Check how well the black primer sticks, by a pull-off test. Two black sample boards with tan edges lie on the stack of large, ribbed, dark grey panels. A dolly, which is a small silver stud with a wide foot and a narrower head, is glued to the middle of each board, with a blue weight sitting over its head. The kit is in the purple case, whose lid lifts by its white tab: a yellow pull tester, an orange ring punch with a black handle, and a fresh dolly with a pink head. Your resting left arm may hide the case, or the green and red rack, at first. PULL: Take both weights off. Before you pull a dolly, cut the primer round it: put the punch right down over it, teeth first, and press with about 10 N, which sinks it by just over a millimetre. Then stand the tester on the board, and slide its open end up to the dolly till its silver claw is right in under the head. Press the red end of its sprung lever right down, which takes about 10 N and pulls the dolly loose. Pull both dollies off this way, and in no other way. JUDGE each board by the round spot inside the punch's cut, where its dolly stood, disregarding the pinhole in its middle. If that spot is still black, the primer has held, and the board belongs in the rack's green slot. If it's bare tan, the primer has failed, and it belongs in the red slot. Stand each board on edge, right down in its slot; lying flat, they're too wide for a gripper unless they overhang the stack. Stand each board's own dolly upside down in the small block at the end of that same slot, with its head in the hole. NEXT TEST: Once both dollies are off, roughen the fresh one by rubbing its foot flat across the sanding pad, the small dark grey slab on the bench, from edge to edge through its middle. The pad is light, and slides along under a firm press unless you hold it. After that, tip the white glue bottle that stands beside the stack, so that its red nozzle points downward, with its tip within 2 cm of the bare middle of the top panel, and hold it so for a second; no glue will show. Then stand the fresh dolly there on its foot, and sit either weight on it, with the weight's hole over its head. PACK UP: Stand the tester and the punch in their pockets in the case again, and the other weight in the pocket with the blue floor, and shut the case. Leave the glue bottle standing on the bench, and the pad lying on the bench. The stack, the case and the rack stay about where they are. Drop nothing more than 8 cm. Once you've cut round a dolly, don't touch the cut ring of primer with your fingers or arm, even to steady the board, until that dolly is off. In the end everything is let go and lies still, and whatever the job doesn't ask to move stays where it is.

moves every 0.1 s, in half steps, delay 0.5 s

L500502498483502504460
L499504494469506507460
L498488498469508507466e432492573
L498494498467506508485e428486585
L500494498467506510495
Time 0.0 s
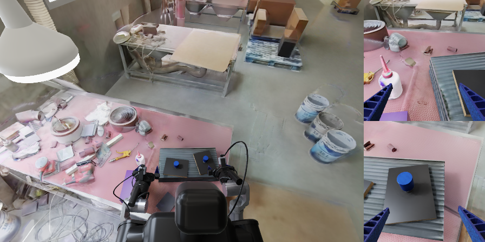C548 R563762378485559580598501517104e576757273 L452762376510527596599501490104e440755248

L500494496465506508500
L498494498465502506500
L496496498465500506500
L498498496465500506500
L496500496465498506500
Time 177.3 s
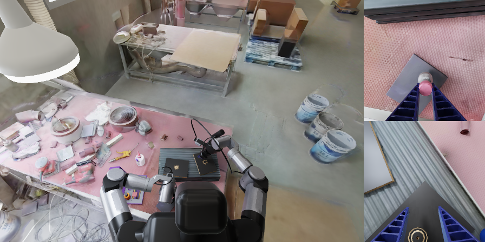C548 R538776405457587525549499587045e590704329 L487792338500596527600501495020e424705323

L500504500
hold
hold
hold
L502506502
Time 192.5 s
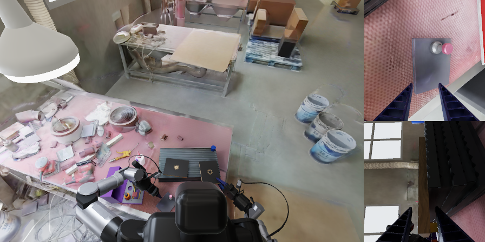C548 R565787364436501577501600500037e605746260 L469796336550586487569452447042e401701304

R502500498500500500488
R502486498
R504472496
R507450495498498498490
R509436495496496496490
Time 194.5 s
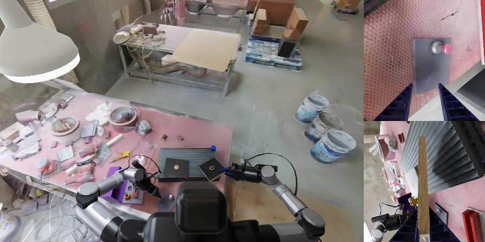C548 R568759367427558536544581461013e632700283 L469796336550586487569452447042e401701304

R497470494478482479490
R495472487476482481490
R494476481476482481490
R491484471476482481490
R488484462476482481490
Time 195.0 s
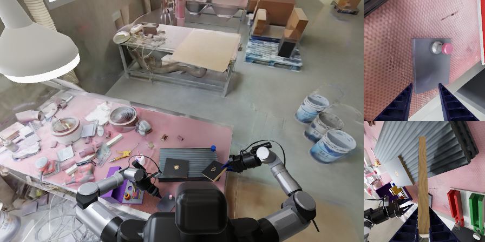C548 R569753366436577508565559453013e626694300 L469796336550586487569452447042e401701304

R488494446476482481490
R485500436478482481490
R489504453485488488490
R487504452487488491490e498480502
R487508438483488488490e500478502
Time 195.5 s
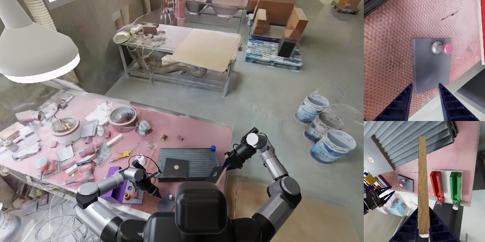C548 R567748359453586479582534454013e616692314 L469796336550586487569452447042e401701304

R487510434483486486490
R485516434485488488490
R483522432485488488490
R485524436485488490490
R490516459490492495490e493488505
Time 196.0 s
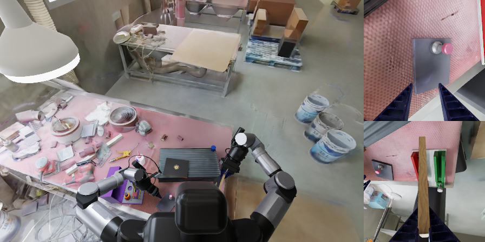C548 R564749344468586460591516460013e612690318 L469796336550586487569452447042e401701304

R494522477494496497490e498484504
R500528484
R496528483
R498524486
R497520488498498500490
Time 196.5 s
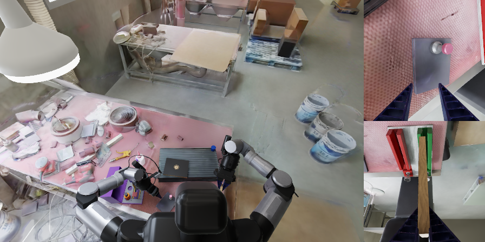C548 R560754329480583448595503468013e612690318 L469796336550586487569452447042e401701304

R497516488e496494504
R497512490e496490504
R501508492
R499508494498500500490
R499510494
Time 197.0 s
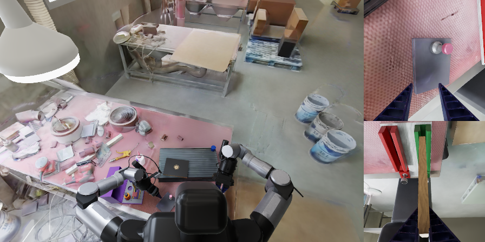C548 R560761326482583447595501469013e611690318 L469796336550586487569452447042e401701304

R499510492
R501504494
Re496492504
Re496492504
hold
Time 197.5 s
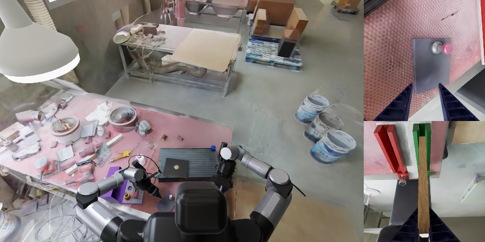C548 R559764325482583447595501469013e611689319 L469796336550586487569452447042e401701304

hold
hold
R498504500
R498510500498498500490
R498512498
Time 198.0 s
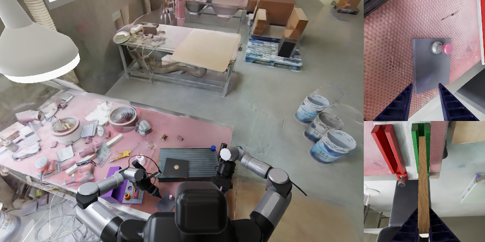C548 R559765324482582446595500469013e611689319 L469796336550586487569452447042e401701304

R500512498
R500514498
R498514498
R500514498
R500514500
R500514498
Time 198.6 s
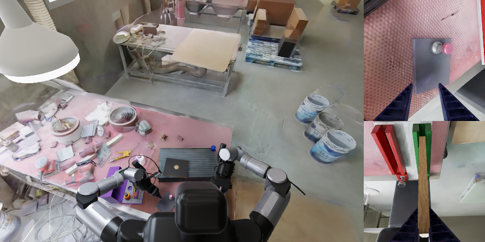C548 R559766324483582446595500470013e610690320 L469796336550586487569452447042e401701304

R500514498
R500514498e496496504
R500514498e496496504
R500512500
R500512500
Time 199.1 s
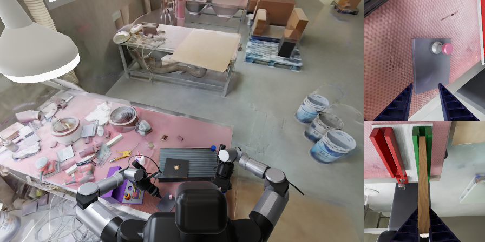C548 R559769324483582446595500470013e609691320 L469796336550586487569452447042e401701304

R500512500
R500514498
R500514498
R500514498
R500514498
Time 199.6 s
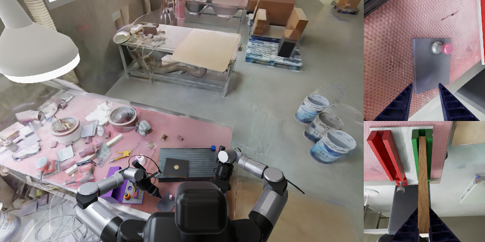C548 R559773324483582446595500470013e608692321 L469796336550586487569452447042e401701304

R500512498
R500512498
R500512500
R500500500
hold
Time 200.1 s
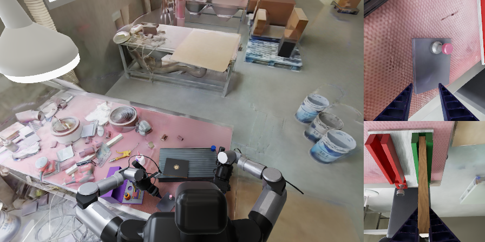C548 R559776324483582446595500470013e608693321 L469796336550586487569452447042e401701304

hold
hold
R500502500500500500526
R500502500500500500526
R500502500500500500519
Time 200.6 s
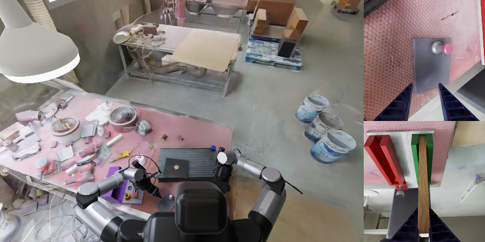C548 R559776324483582445595500470013e608694321 L469796336550586487569452447042e401701304

hold
hold
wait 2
R503482508
R506464519
R502442536504498500500
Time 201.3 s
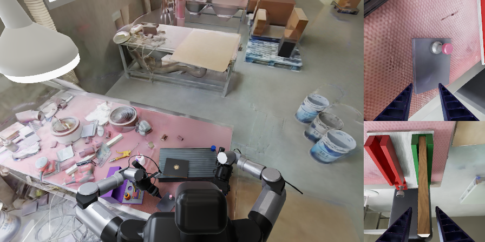C548 R559777324483582445595500470037e607693321 L469796336550586487569452447042e401701304

R501428548506496501500
R476450552514490504500
R452480551519484506500
R451492541517484506500
R451492541520484504500
R447494544522482504500
R449494539520484504500
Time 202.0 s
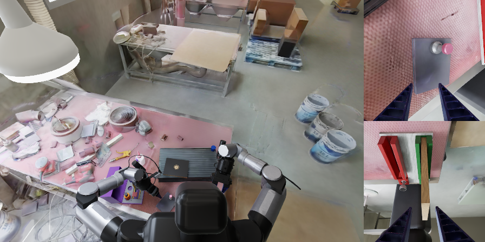C548 R558765333484584449596502473037e604689324 L469796336550586487569452447042e401701304

R453496539520484504500
R447494542522482504500
R450494537518484504500
R451496539520484504500
R447498544522484504500
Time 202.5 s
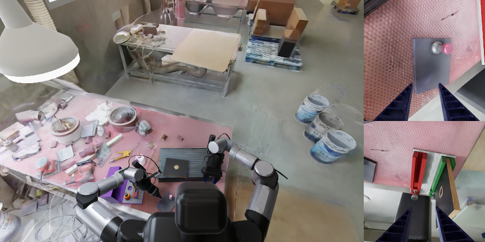C548 R545764344488592462599509489037e595687329 L469796336550586487569452447042e401701304

R452496537518484504500
R454500537520484504500
R447502544522482504500
R452500535518484504500
R454504537518486504500
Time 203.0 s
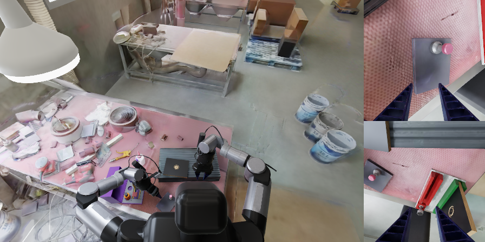C548 R532764355489597478599513507037e586685332 L469796336550586487569452447042e401701304

R449508543522482504500
R454506535518484504500
R456508535518486504500
R451514543522484504500
R456512533518484504500e472520503
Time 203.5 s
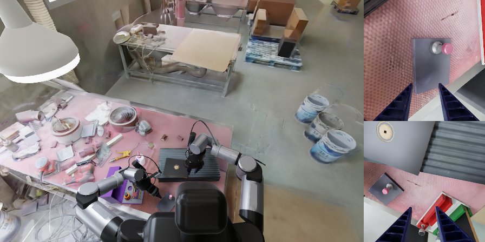C548 R520765365488599493596514524037e577685334 L469796336550586487569452447042e401701304

R458512536518484502500e472522501
R447516539520484504500
R452514533518486504500
R458516534518486504500
R456518537518484504500
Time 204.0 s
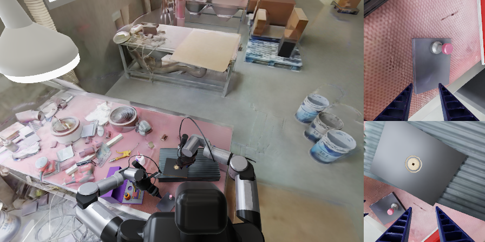C548 R507768375483598509590511541037e568688335 L469796336550586487569452447042e401701304

R460518532516486502500
R480510520510494501500
R484508514508494501500
R482508518510492501500
R480510514508492501500
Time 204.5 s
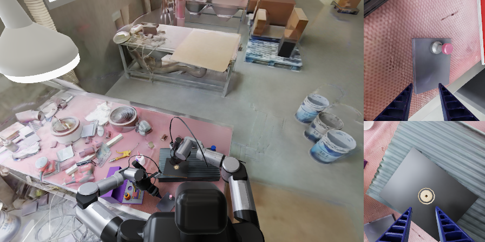C548 R494772385477594523583506556037e561692335 L469796336550586487569452447042e401701304

R485508512506494501500
R489506511504496500500
R491504509504496500500
R493504509504498500500
R493506507504498500500
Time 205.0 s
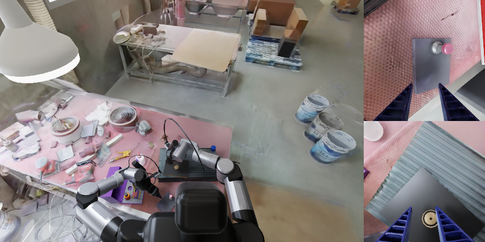C548 R488775390473592530578502562037e556694334 L469796336550586487569452447042e401701304

R493506507504496500500
R493504507
R496502504
hold
hold
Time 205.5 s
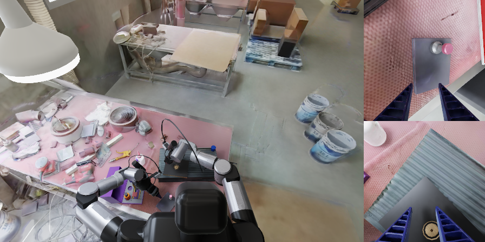C548 R485776393472590533576500565037e553696333 L469796336550586487569452447042e401701304

hold
R496508504502500500540
R491518507502500500540
R493526507500500500540
R495524510500500500529
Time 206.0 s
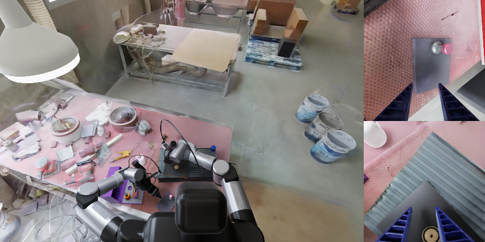C548 R484776393471590534575499566037e551697333 L469796336550586487569452447042e401701304

R495524508500500500516
R493524507500500500505
R498524504
R500524502
R502526502
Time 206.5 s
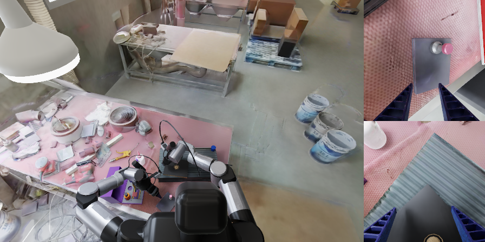C548 R482780395471589534575499566094e548699332 L469796336550586487569452447042e401701304

R502526500
R511516489
R517506478
R528502481
R532502485500494500500
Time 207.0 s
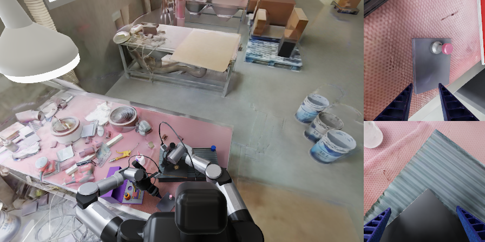C548 R481786396471589534575499567098e545702330 L469796336550586487569452447042e401701304

R550504487
R562504485500496498500
R568506481500494498500
R569506479498492500500
R571506480498494498500
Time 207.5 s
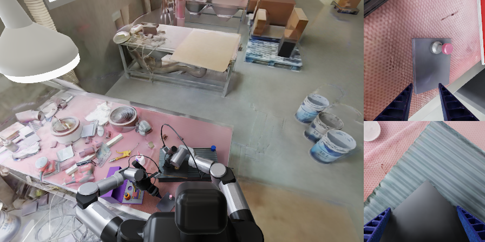C548 R486788393470589534574499567099e554702332 L469796336550586487569452447042e401701304

R568504481500496498500
R567504479500494500500e572506488
R571504480498494500500e570508484
R569504479498496500500
R566504481498496498500
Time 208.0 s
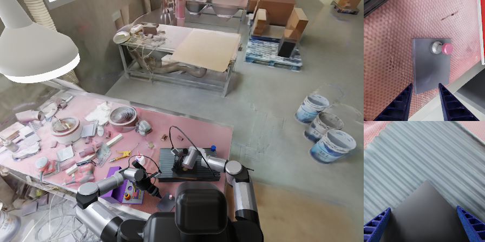C548 R503788390469589533572499570099e573700333 L469796336550586487569452447042e401701304

R566502481500494498500
R568502481500494500500
R571504480
R571506480498496498500
R554506484e543506473
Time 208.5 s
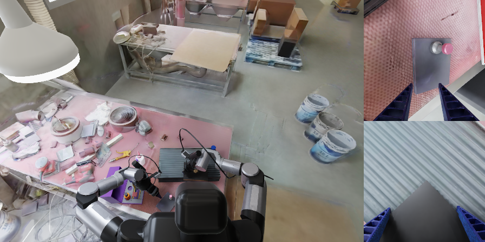C548 R520788385467589532568499573099e590699329 L469796336550586487569452447042e401701304

R542504486498498500500e533508477
R531502489
R529502493500498500500
R508492501
R495482508
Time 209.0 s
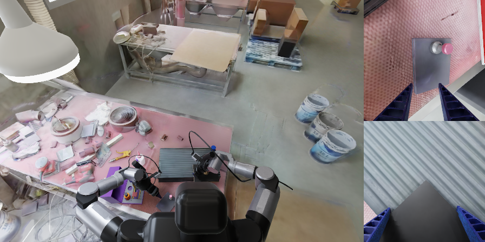C548 R536788382466589530565499576099e603697324 L469796336550586487569452447042e401701304

R491448509
R493422507
R497446508
R498484504
hold
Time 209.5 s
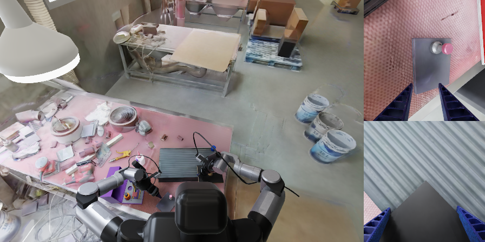C548 R540787381466589529564499577099e608696321 L469796336550586487569452447042e401701304

hold
hold
hold
R503480494497508512460
R505460492495518526460
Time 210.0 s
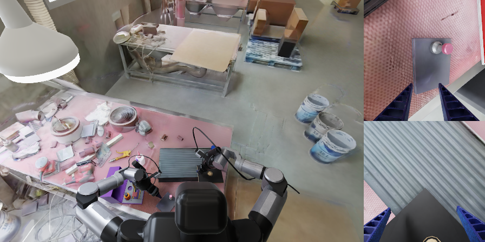C548 R539777382465589530564499577099e609692320 L469796336550586487569452447042e401701304

R511456495497522532460
R511462487495520532470
R518470482495520532483
R520474480497520532494
R527482473495520530500
R528486469495522532500
R532494465495522532500
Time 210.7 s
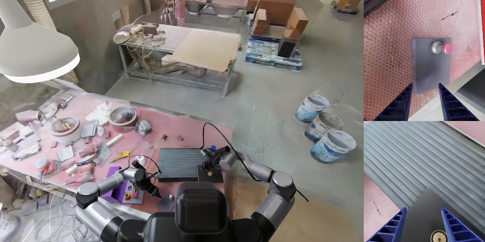C548 R541769379451582532572517567042e617690313 L469796336550586487569452447042e401701304

R536500462493520529500
R538500462493520529500
R540500464495522532500
R540504464495522532500
R540506464493522529500
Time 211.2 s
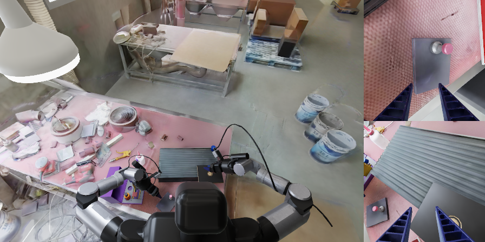C548 R547764372436566539575542552037e627690298 L469796336550586487569452447042e401701304

R536508466493522529500
R532512467493522531500e503562418
R531516471493522531500e493576415
R533516475495524530500
R528522479495522530500
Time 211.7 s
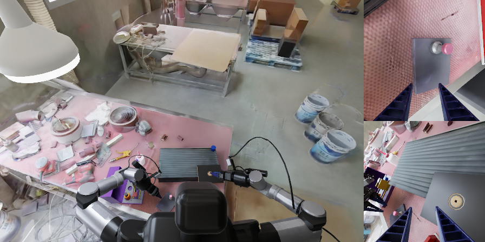C548 R557764363427548549567565535037e633695279 L469796336550586487569452447042e401701304

R526526481495522532500
R524530485495522532500e455582435
R520532486493522531500e446584440
R519536492493522529500
R517540492495522530500
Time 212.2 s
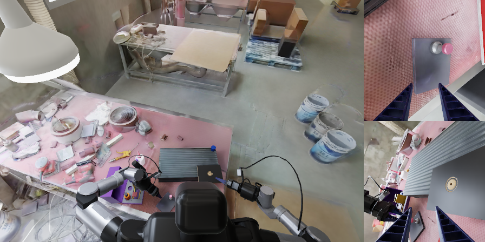C548 R563767355427529561550584520037e631711260 L469796336550586487569452447042e401701304

R513542493495520528500e437564471
R509542493493516523500e440558479
R510530499496514520500
R506524501496512516500
R504518504499510512500
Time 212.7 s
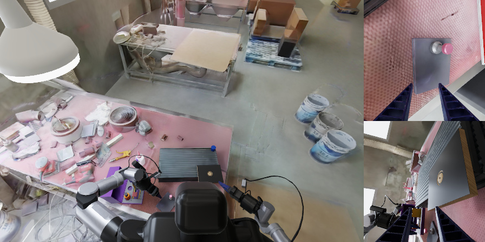C548 R567775352434512574525596508037e619729248 L469796336550586487569452447042e401701304

R502516502499506508500
R500514500499504508500
R500512500499504508500e474518499
R500512502499506508500e472520499
R506510505499506506500
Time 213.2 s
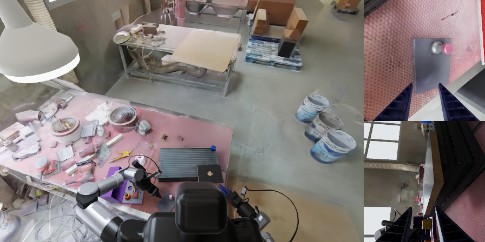C548 R568783351442504581509600502037e608740244 L469796336550586487569452447042e401701304

R504508502500504504500
R502504502
hold
hold
hold
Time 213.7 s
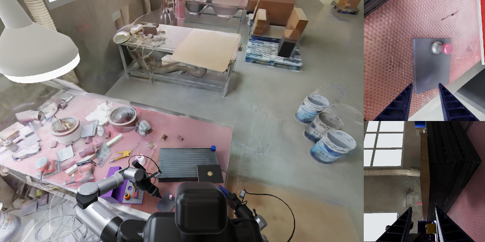C548 R568787351445501584502600500037e603743244 L469796336550586487569452447042e401701304

hold
R499498506
R495498510
R495498510
R493498509
R491500511
R491500509
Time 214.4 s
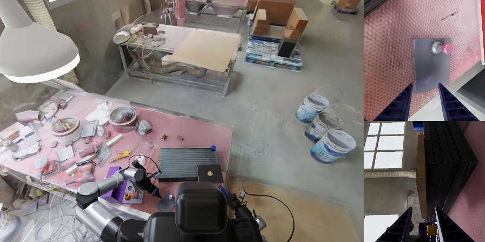C548 R568787352446500584501600500037e602744245 L469796336550586487569452447042e401701304

R491500509
R491502509
R489500509
R491502509
R491502509
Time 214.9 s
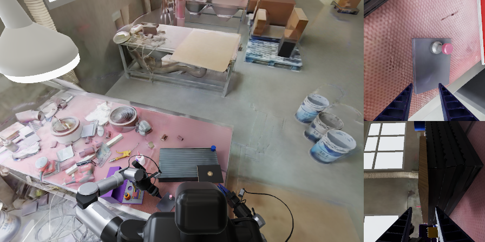C548 R567787354446500584501600501037e602745246 L469796336550586487569452447042e401701304

R491502509e487508505
R491504509e487508505
R495498511
R495500510
R493502509
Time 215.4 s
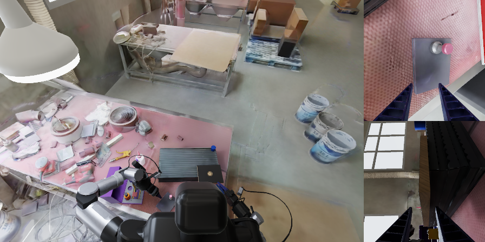C548 R566786357446500584501600501037e601746248 L469796336550586487569452447042e401701304

R491502511
R491502509
R491502509
R489504509
R491504509
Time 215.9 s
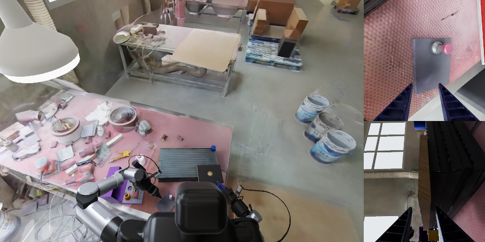C548 R564786360446500584501600501037e600747249 L469796336550586487569452447042e401701304

R491504507
R491502509
R491502509
R493502505
R496504500
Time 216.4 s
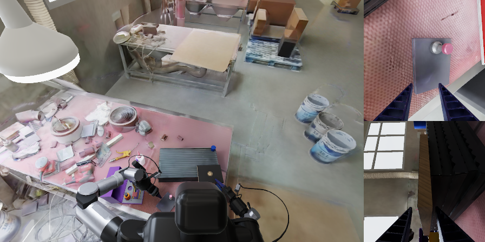C548 R562786362446500584501600501037e599748251 L469796336550586487569452447042e401701304

R498504498
R498504498
R498504498
R498502500
R498502500
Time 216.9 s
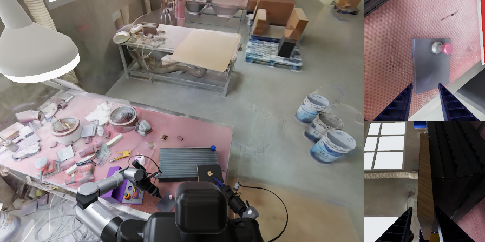C548 R561786364446500584501600501037e599748252 L469796336550586487569452447042e401701304

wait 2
R498500500498498500463
R498500500498498500463
R500498500500500500479
R500498500502500500488
R500498500502500500488
R500498502500500500488
R502486500
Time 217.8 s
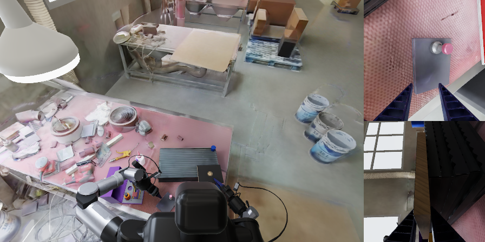C548 R561787364446501584501600499013e599748252 L469796336550586487569452447042e401701304

R502472496
R503452494498498498490
R504438496496496496490
R498434502487488489490
R495440510478482483490
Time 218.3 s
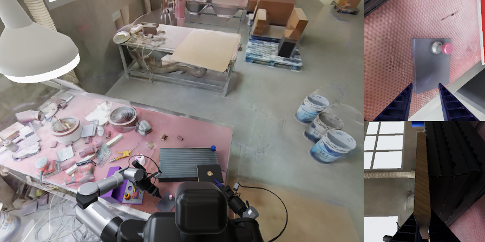C548 R561786364446501584501600500013e601747252 L469796336550586487569452447042e401701304

R488448515478478481490
R484458516478478479490
R488462515478480479490
R489464513478480479490e551386584
R489466513476480479490
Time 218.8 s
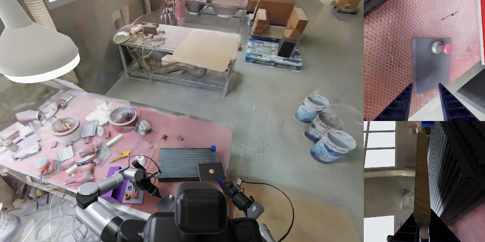C548 R563773364441515579509599488013e614734253 L469796336550586487569452447042e401701304

R489466513478480479490
R489468509478480479490
R489472505476480479490
R491472505476480479490
R490474503478480479490
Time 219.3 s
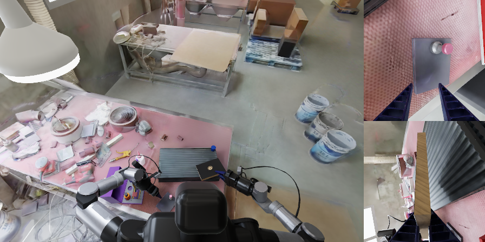C548 R560765368433543561530590469013e632707272 L469796336550586487569452447042e401701304

R488476501478480479490
R485476494478480481490
R485478490478482481490
R483482486478482481490
R478488478478482481490
